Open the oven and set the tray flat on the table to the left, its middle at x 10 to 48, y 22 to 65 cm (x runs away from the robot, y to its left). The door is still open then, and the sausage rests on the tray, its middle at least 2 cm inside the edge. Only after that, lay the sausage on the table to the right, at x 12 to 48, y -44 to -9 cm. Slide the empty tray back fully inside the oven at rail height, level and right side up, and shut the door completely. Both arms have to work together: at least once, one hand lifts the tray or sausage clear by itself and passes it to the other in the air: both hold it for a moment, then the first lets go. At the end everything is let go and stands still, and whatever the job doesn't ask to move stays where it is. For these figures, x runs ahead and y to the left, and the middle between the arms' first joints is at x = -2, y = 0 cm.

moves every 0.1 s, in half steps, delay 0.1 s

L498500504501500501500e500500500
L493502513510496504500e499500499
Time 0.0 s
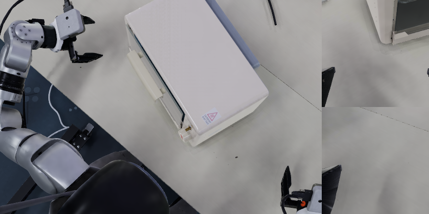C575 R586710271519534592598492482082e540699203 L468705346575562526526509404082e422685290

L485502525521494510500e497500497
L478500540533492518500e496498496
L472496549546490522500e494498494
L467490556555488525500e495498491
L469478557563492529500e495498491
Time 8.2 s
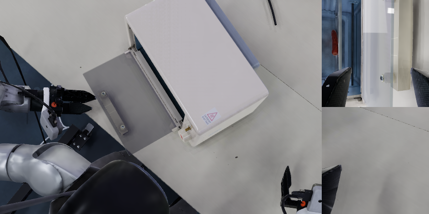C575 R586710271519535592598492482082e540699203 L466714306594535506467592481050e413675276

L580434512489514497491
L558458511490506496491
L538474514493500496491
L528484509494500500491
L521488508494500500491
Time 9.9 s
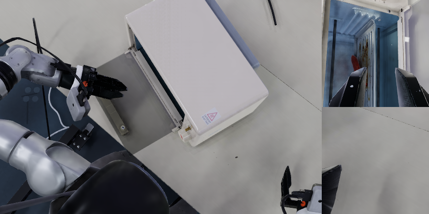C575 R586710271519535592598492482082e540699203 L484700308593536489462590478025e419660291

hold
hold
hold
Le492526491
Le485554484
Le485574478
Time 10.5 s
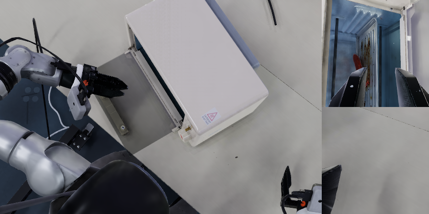C575 R586710271519535592598492482082e540699203 L485699309593535490464591479025e418663290

L494506494496502504500e492578480
L497504494e499584479
L500500494e508590479
L504498496e517594481
L506494494e527596482
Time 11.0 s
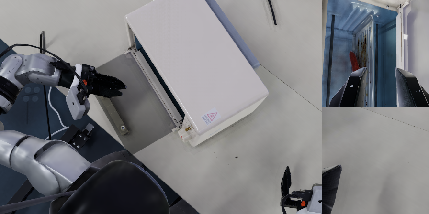C575 R586710271519535592598492482082e540699203 L484700309592537491462589476025e417677286

L504496496
L502500496
L502502496
hold
hold
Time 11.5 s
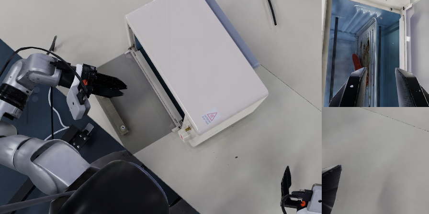C575 R586710271519535592598492482082e540699203 L485699309593535490463590477025e419686284

L499504499
L499506499
L499504499
hold
hold
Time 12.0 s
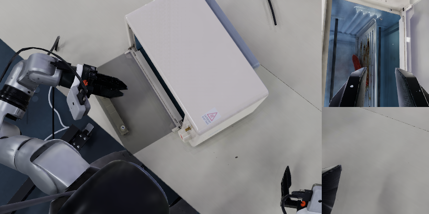C575 R586710271519535592598492482082e540699203 L484699309593536489463590477025e420688285

hold
L522510518496502504500
L546520534490504510500
L550530538485504514500
L550542532483504517500
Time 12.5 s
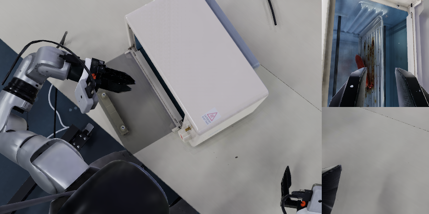C575 R586710271519535592598492482082e540699203 L490699312592536486462589477025e424689290

L550544530484504518500
L549544525484504518500
L528536515490502515500
L522532509491502514500
L524528505493504510500
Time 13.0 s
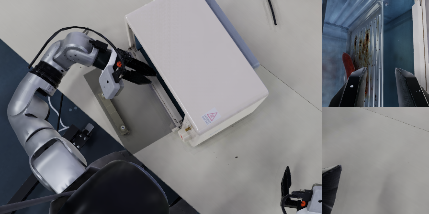C575 R586710271519535592598492482082e540699203 L500705318589542480454583470025e433690299

L528524504494504508500
L521524502494502508500
L518520502497502508500
L516516502497502506500
L516514502497502506500
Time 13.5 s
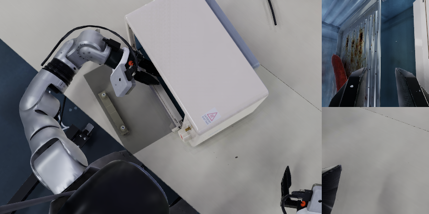C575 R586710271519535592598492482082e540699203 L505709318586545476450580467025e439691302

L514512503497502506500
L516512502500502506500
L511510500
L506508500
L503504500
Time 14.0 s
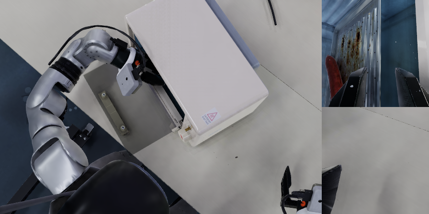C575 R586710271519535592598492482082e540699203 L508711319585546475448578466025e441692303

hold
hold
hold
hold
hold
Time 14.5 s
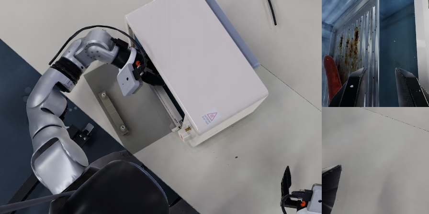C575 R586710271519535592598492482082e540699203 L508712319585547475447578466025e442692303

hold
hold
L501502501500498500494
L503504503500498500494
L503504503499498501493
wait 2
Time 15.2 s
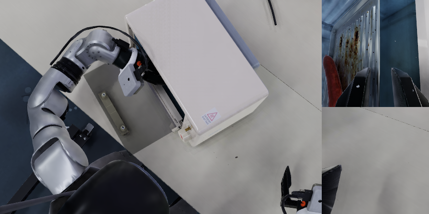C575 R586710271519535592598492482082e540699203 L508712319585547475447578466016e442692303

hold
hold
hold
L499500501500500500484
L499500501500500500484
L496504498500500503493
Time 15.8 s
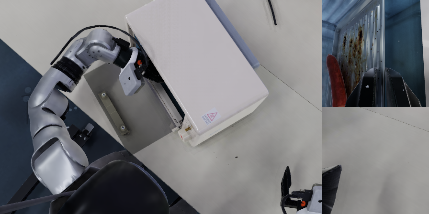C575 R586710271519535592598492482082e540699203 L509711319586546476448578466007e442692303

L497504500500500503493
L497504500500500503493
L490502496
L483500491
L472498485500502500493
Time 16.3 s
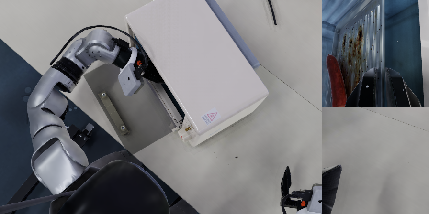C575 R586710271519535592598492482082e540699203 L508711319585546475448578466007e441692303

L464496482
L462496481500504500493
L467496482
L474496484
L480498488
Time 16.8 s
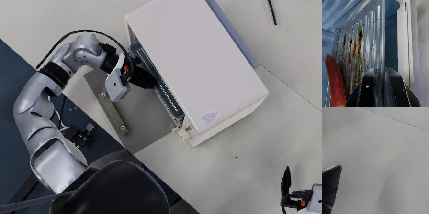C575 R586710271519535592598492482082e540699203 L500711315585546474447578465007e435691299

L483500491
L485500493503502500493
L485502493
L485502493
L489502494
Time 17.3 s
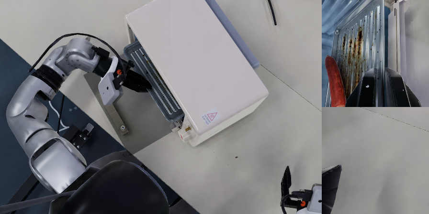C575 R586710271519535592598492482082e540699203 L497711313585546474448578466007e432690298

L494502497
L497502500501502501514
L497502500501502501508
hold
L501496501
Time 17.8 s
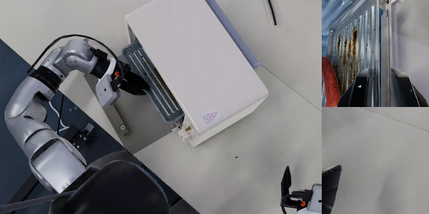C575 R586710271519535592598492482082e540699203 L496712312584547473446577467015e432690298

L501496501
hold
L500496500493500510500
L500496500487500521500
L500496497481500529500
L502496496479498531500
L500498494479498531500
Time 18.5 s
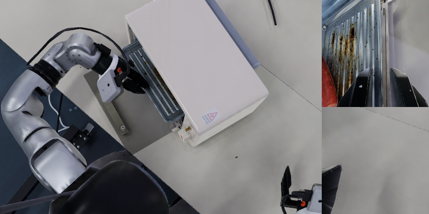C575 R586710271519535592598492482082e540699203 L496712313577556470436567462015e431686300

L502498496479498531500
L502498496479500531500
L500498497478498532500
L497500497479498533500
L496502496479498533500e521468522
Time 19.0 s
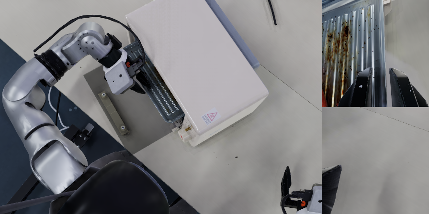C575 R586710271519535592598492482082e540699203 L496711312560569460422541454015e434680304

L497502497485500522500e512474516
L496504498491498511500
L497504497494498503500
hold
hold
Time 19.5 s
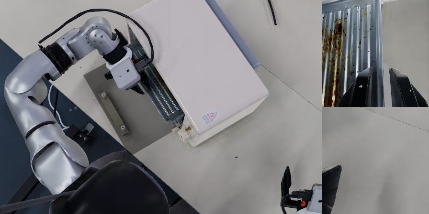C575 R586710271519535592598492482082e540699203 L495711312554572456418531451015e436677307

hold
L500502500
hold
L500502500500500500485
L500502500500500500485
L500502500500500500495
L500502500500500500495
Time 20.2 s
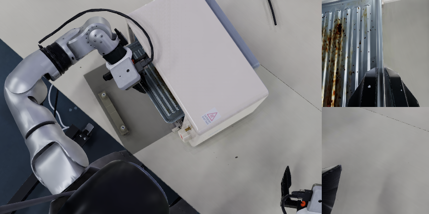C575 R586710271519535592598492482082e540699203 L495711312554572456419531451005e436677307

L500502500500500500495
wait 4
Le504524496
hold
hold
L496500504
hold
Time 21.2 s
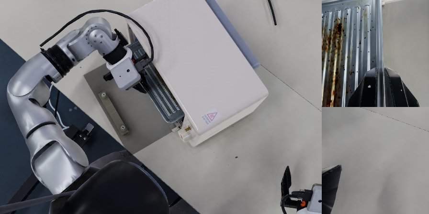C575 R586710271519535592598492482082e540699203 L495711312555571456419531451005e436680306

hold
L483494488497498503495
L467488474494496506495
L453488459493496504495
L452486452496496498495e447426468
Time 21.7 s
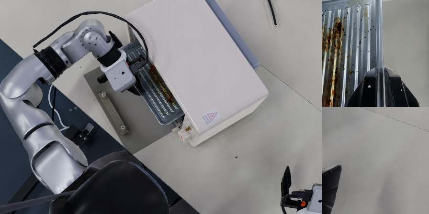C575 R586710271519535592598492482082e540699203 L491711310553573456419527448005e432677304

L457486455499494496495e453420465
L467480457500494492495
L474476455502484484495
L470474457507478485495
L474474470515468486495
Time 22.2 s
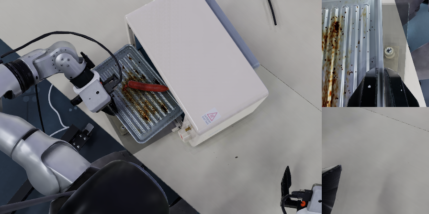C575 R586710271519535592598492482082e540699203 L477712298553573457424519438005e421665293

L472480479516462491495
L463490491511458495495
L459494503509458497495
L451496527506456497495
L444498542504456499495
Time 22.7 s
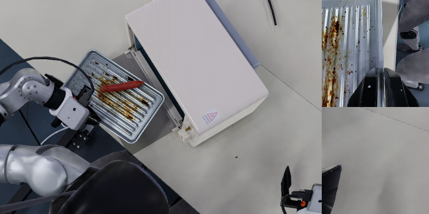C575 R586710271519535592598492482082e540699203 L469711295566573480447526420005e411667273

L443498559503456497495
L446498565502458496495
L459496556502466496495
L464494561502468496495
L467494570501466499495
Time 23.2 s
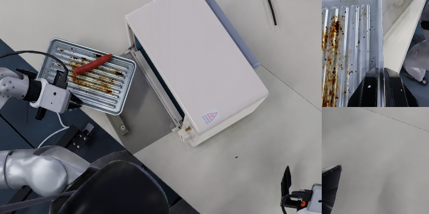C575 R586710271519535592598492482082e540699203 L458712307569573500471527408005e410668268

L467494573501466499495
L473494579501466499495
L478494584503466497495
L481496587502464496495
L487502585500464497495
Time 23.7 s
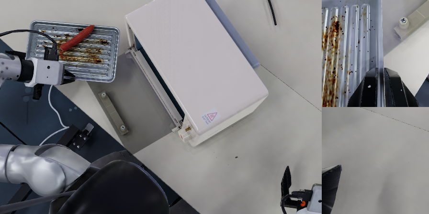C575 R586710271519535592598492482082e540699203 L454711324567573515492528404005e411670275

L496506586499464499495
L499508586499466499495
L504522579499466499495
L508536570499466499495
L508542558500468500495
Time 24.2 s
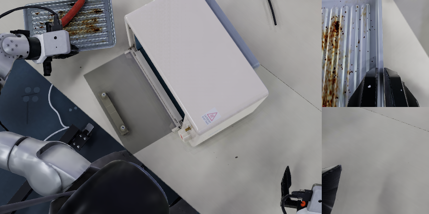C575 R586710271519535592598492482082e540699203 L455714342562573530514528405005e415671285

L503530538500478500495
L498532521499486501496
L498534513501492501496
L500534511e508528503
L497532508
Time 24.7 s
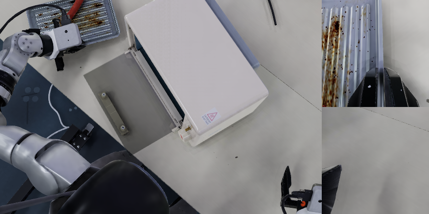C575 R586710271519535592598492482082e540699203 L457722349557573537526527407005e418676290

L496524507503496500496
L497518503
L498514504
L500512506
L498512504
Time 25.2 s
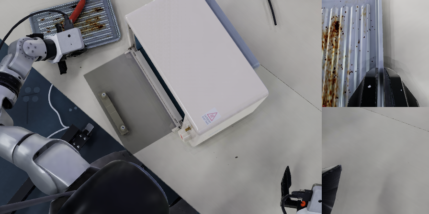C575 R586710271519535592598492482082e540699203 L457728350556574537527526407005e420680290

L497512503
L499506501
L497506500
L496506498
L496506498
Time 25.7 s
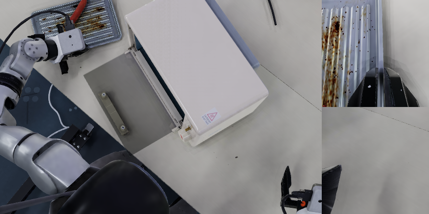C575 R586710271519535592598492482082e540699203 L457729350557572538527528408005e420681290

L496506498
L496506498
L496506498
L496504498
L496504498
L497504497
L496504498
L499502499
L497500500489500497496
L497498500478500494496
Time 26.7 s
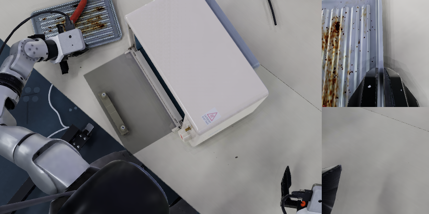C575 R586710271519535592598492482082e540699203 L458729351558572538527528408005e421681291

L497500500479500495496
L496500498490500498496
L497500497496500501514
L497500497499500501509
hold
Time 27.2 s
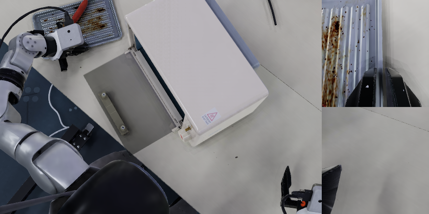C575 R586710271519535592598492482082e540699203 L458729351560574532528518406014e422682293

hold
hold
hold
L500478500500490497500
L500458500497480494500
L501448507499470490526
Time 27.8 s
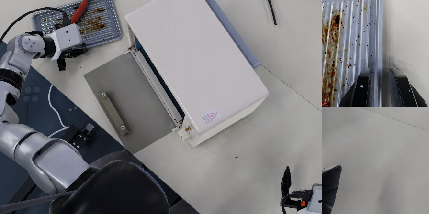C575 R586710271519535592598492482082e540699203 L455729350557576533532517407014e421680292

L509440521505466485526
L506444533508462482514
L499452537506462483500
L495460541505462485500
L489468538503460486500
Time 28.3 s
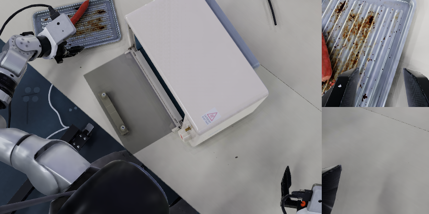C575 R586710271519535592598492482082e540699203 L453721354550573546558512419038e418676288

L488474539502460484500
L489476541503460483500
L495478530505474487500
L492482527504476490500
L494482528506478492500
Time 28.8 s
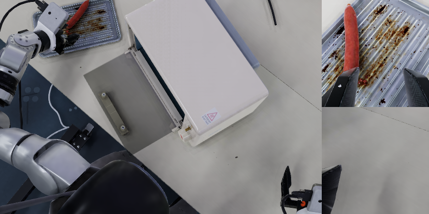C575 R586710271519535592598492482082e540699203 L449719360540571558578506438038e418678289

L494482528504476490500
L495484521504484493500
L497486520504486493500
L498484521506486492500
L498484524506484492500
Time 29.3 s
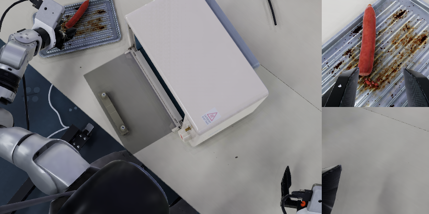C575 R586710271519535592598492482082e540699203 L446719364534571562586503449038e419679290

L497486523506482492500
L498484521506486492500
L501484516506492494500
L504482513507496496500
L507482513507500496500
